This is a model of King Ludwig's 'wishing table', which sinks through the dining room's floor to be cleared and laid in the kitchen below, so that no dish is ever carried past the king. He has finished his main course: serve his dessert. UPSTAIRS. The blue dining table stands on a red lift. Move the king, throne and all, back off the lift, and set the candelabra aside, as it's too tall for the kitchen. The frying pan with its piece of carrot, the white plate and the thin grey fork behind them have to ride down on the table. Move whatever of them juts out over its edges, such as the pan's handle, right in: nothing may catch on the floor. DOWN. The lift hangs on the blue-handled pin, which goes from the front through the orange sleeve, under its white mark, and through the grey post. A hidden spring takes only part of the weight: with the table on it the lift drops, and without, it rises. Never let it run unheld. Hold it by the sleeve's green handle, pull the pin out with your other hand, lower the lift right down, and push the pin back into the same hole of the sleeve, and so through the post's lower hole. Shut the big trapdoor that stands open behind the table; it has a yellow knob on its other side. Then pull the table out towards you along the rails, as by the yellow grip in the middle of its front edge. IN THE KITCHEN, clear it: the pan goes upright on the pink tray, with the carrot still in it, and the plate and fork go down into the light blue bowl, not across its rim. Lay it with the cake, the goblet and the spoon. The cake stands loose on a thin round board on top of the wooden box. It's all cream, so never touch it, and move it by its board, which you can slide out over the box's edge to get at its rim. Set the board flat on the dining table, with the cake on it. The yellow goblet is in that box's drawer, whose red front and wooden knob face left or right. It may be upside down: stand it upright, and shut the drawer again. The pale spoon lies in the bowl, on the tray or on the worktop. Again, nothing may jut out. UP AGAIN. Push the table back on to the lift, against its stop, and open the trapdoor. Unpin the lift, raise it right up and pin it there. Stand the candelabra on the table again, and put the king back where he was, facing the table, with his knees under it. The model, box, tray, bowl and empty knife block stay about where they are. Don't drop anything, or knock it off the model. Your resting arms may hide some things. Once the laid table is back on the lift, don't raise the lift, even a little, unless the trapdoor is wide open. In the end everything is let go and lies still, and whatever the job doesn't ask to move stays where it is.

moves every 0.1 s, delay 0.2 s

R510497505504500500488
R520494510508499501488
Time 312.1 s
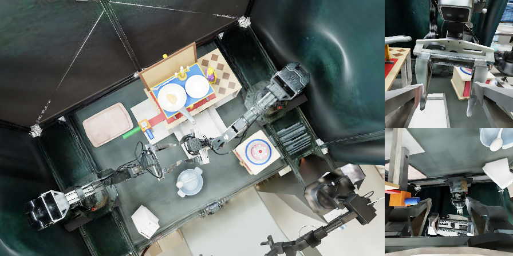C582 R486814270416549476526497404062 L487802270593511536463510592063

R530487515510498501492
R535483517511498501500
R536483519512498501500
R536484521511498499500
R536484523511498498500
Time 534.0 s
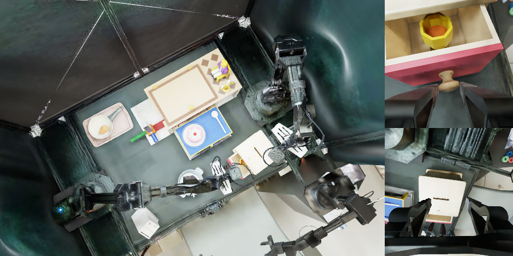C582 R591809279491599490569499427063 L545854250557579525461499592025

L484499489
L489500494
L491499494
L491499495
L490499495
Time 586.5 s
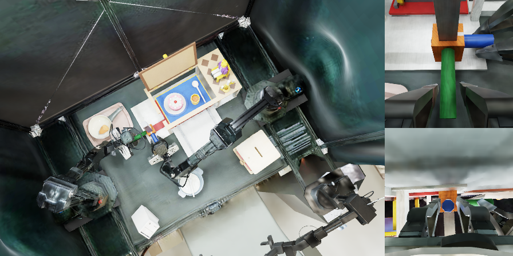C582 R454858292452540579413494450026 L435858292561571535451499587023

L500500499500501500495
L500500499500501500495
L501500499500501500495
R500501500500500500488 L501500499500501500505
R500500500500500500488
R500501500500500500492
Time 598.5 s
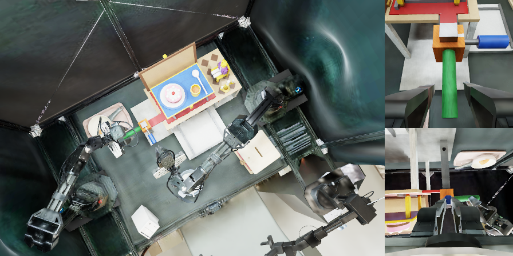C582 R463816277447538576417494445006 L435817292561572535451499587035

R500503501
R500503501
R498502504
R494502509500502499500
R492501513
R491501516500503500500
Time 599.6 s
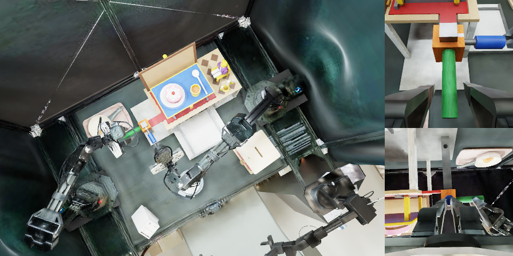C582 R461817282449538577415494447005 L435817292561572534451499587035

R491499517501503500500
R492499516501503500500
R492498516
R491498515
R491498515501502501500
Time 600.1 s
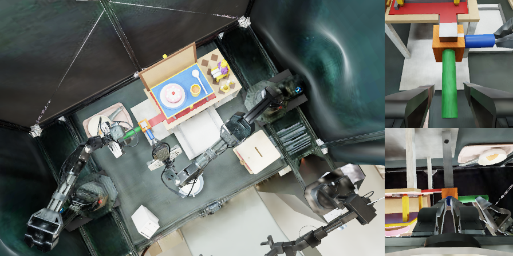C582 R459817286451537579414494449005 L435817292561572534451499587035

R492498515
R492498514
R492497515
R492497515
R492497515
R492499514
R492497515
R492499514
R498497504501502500500
R503495493500501500500
R511491485500499496500 L500489500
R520487478500496493500 L500478500
R526485487499493486500 L500469501
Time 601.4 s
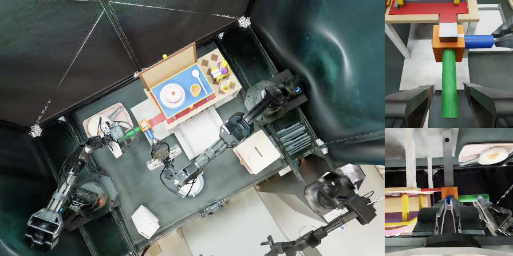C582 R459816286452537579414495450005 L435817292561572534451499587035

R529477497497491482500 L500466500
R529471511496491480500 L500476500
R529471518495491480500 L499487500
R521479513496494487500 L499495501
R521482514495494488500 L500496501
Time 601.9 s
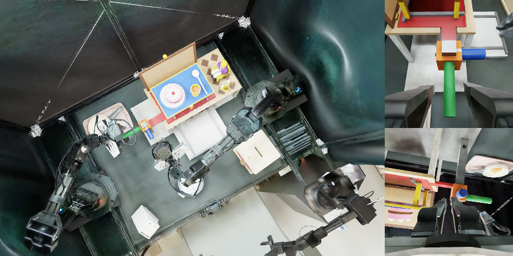C582 R467810285454547576419513443005 L435807292560572534451500587035

R525482516494492485500 L500497500
R522483513495493488500 L500498500
R523482515494493488500
R526483515493490486500
R524484514493491489500
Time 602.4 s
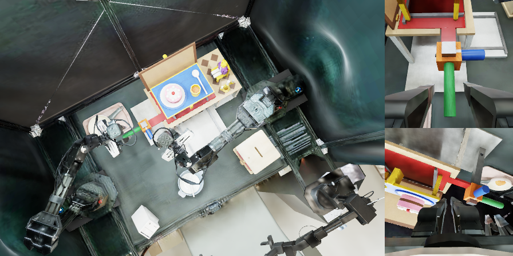C582 R477802295460562568430527434005 L435806292561572534451499587035

R525484515493491490531
R528485516492490489531
R526486515492490490520
R526486517492490491500
R528487517491489490500
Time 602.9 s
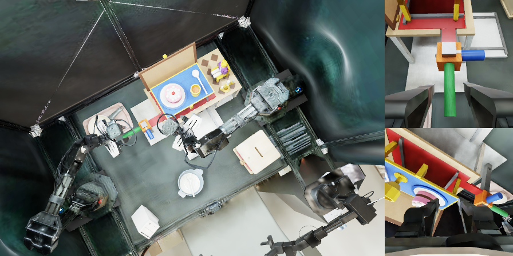C582 R487794303464574556445532423034 L435806292561572534451499587035

R528488516491489491500
R529490517491489492500
R531492518491488493500
R532494519490488492500
R532498519490489493500
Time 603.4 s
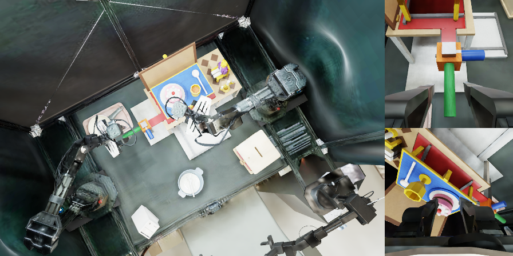C582 R499787313466584541461528412036 L435806292561572534451499587035

R532501519490490494500
R532503519490489494500
R523504512493492495500
R522507512493493496500
R525511512493493496500
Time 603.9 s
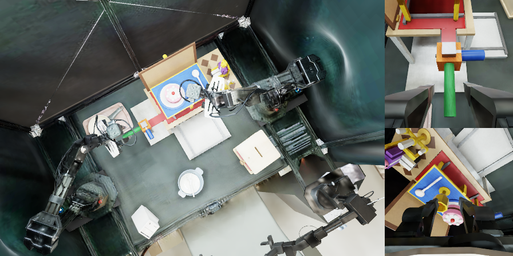C582 R514784325468591525477518404036 L435806292561572534451499587035

R529512518492493496500
R522511512493495497500
R520512511493497498500
R520513510493497498500
R519513512494498499500
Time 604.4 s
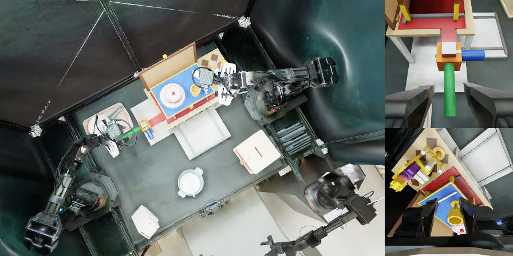C582 R525786334468594515484510402036 L435806292561572534451499587035

R515512509494499499500
R510511504495498499500
R507510502496498499500
R505509502496499499500
R503508501496499499500
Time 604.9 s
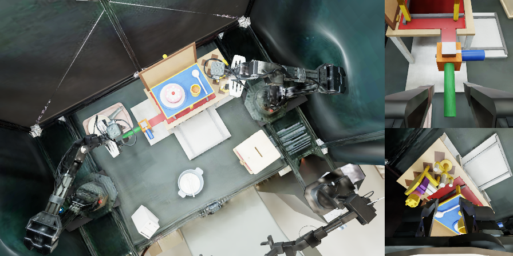C582 R534788340466594509484504401036 L435806292561572534451499587035

R502509500496499498500
R501509499497499499500
R501509499497499499500
R500508500497499499500
R498507499497498498500
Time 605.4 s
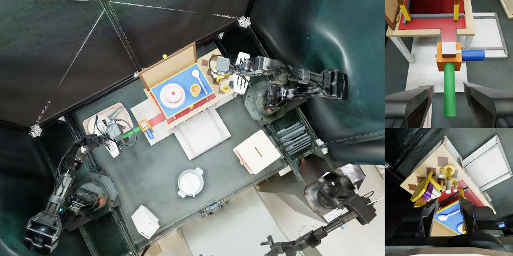C582 R538789342465593508483502402036 L435806292561572534451499587035

R496507497497498498500
R495507495497498498500
R494507494497498498500
R494507495498498497500
R494506495498498497500
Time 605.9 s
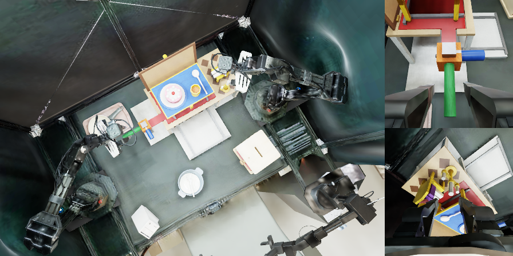C582 R539789343464593507482501402036 L435806292561572534451499587035

R495505496498498498500
R497503496
R498502498
R499501498
hold
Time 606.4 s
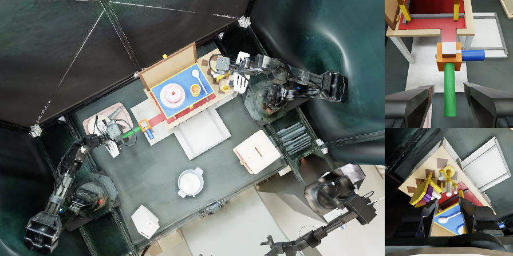C582 R538791343465594505483499401036 L435806292561572534451499587035

hold
hold
hold
R500508501
R500517501
R500514501
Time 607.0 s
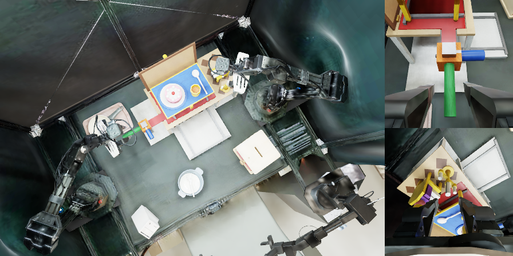C582 R538791342466594505484499401036 L435806292561572534451499587035

R500513501
R500513501
R500511501
R500508501
R500507501
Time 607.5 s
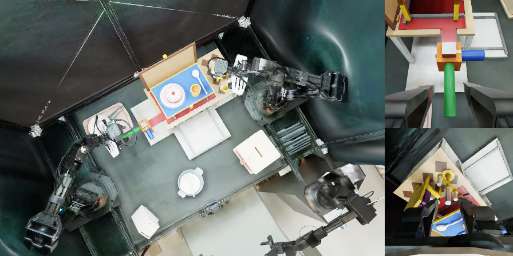C582 R537798342466594504484499401036 L435806292561572535451499587035

R501504501501500500479
R501501501501500500479
R501500501500500500487
hold
hold
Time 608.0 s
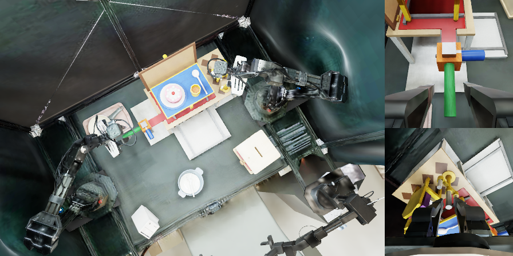C582 R537800343466594505484499401016 L435806292561572535451499587035

hold
hold
R501500500500501500491
R500500500500501501491
hold
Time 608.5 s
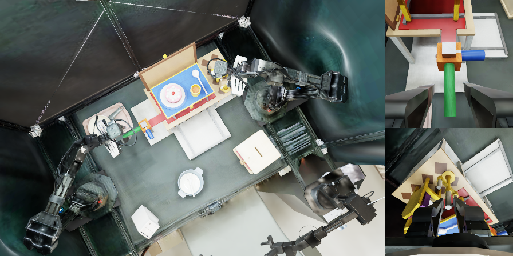C582 R537800342466594505484499401016 L435806292561572535451499587035

hold
hold
R499497500
R499493500
R499489500
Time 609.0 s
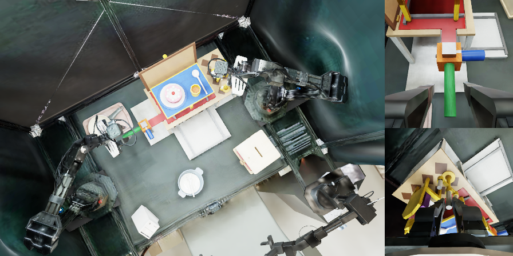C582 R537800342466594505484499401011 L435806292561572535451499587035

R498485500
R498487501
R498491501
R498493501
R497494500
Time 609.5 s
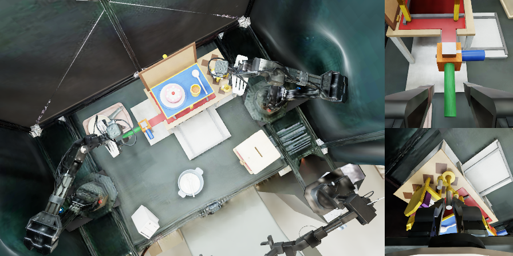C582 R538798342467594505484499401011 L435806292561572535451499587035

R497494500
R498496500
R499497500
hold
hold
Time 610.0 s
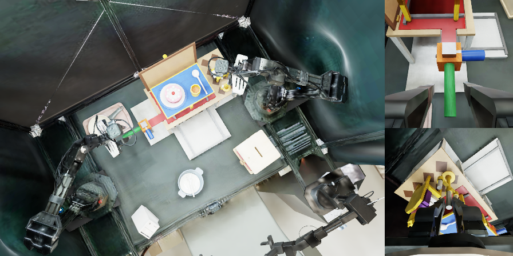C582 R538796343466594505483499401011 L435806292561572535451499587035

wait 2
R499491500
R497480500
R494468498500505500490
R491461498500510499490
R482454499501513500491
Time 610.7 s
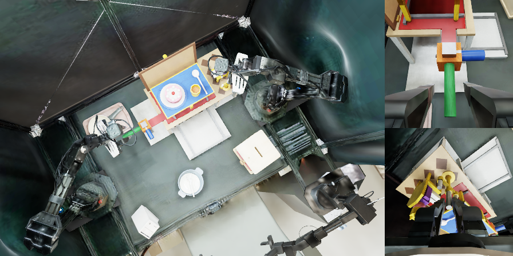C582 R537792343466594505482499402011 L435806292561572535451499587035

R475452500501515500491
R465457505501516500491
R458462508501516500491
R457472510501514500491
R460479510501512500491
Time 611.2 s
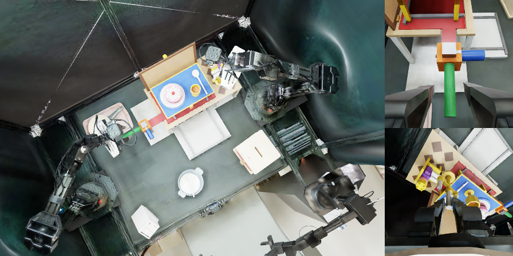C582 R526773343468594512461499408011 L435806292561572535451499587035

R465485509500510500491
R465489508500512500491
R464491509501515501491
R472494507501512501491
R473503503501506501491
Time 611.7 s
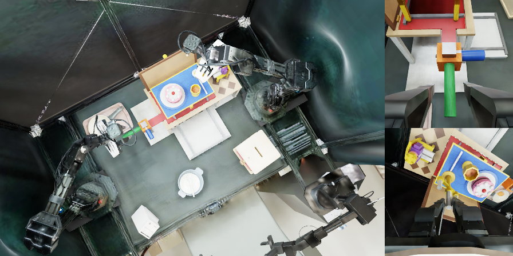C582 R508766347472594518444499417011 L435806292561572535451499587035

R474511500
R476513499
R484515498
R491515497
R496517497
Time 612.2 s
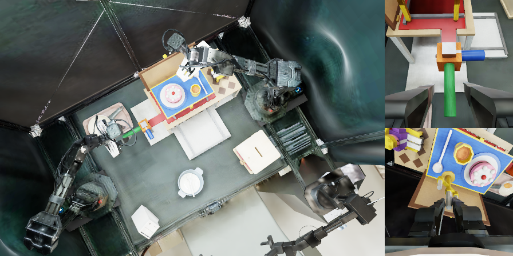C582 R495770349474595520437499422011 L435806292561572535451499587035

R499515497
R502509498
R504506499
R505504499
R506503499
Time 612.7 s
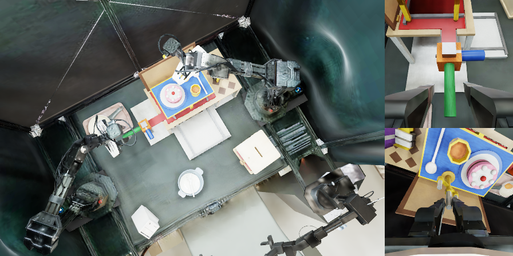C582 R492777348474595520437499422011 L435806292561572535451499587035

R506502499
R507502499
R506501499
R506500499
R505499499
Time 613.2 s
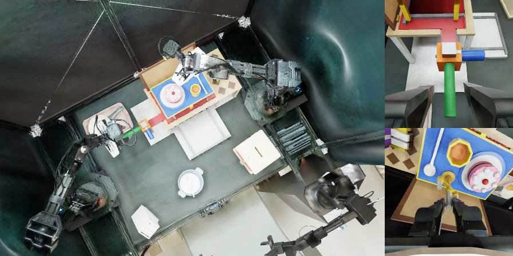C582 R492781348475595520437500422011 L435806292561572535451499587035

R505499500
R505499499
R505499500
R505499499
R505499499
R504499499
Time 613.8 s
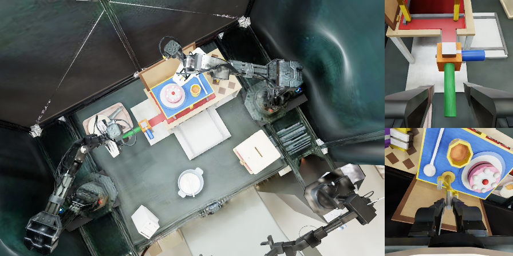C582 R492781348473594520437499422011 L435806292561572535451499587035

R503499500
hold
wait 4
R500500500500501500521
R500499500500500500521
R499489500500500500516
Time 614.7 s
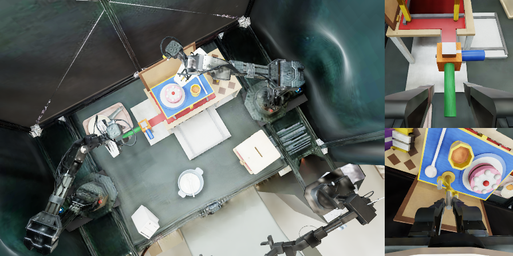C582 R493781348473594521437499422012 L435806292561572535451499587035

R499478500
R503475501500495499500
R508479502500490497500
R512489504499485497500
R515495507499482497500
